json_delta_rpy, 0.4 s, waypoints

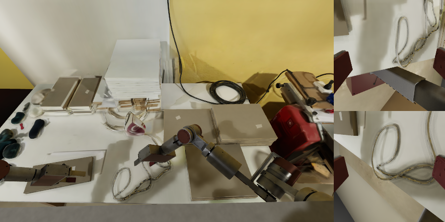R 374 124 155, -6 65 -76, 20 -74 -64, 83. L 314 436 154, 18 -62 -76, 9 -76 64, 83. Base. Head 0 50. Camera 58 3 934, 65 0 -76, -2 -100 -1

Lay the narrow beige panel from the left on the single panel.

{"right": {"position": {"x": -0.2, "y": 0.2, "z": 0.2}, "grip": 1.00}, "left": {"rotation": {"roll": -0.1, "pitch": 0.0, "yaw": 0.0}, "grip": 1.00}, "base": {"forward": 1.0, "left": 19.4, "turn_left": 0.0}, "head": {"pan": 0.0, "tilt": -0.2}}
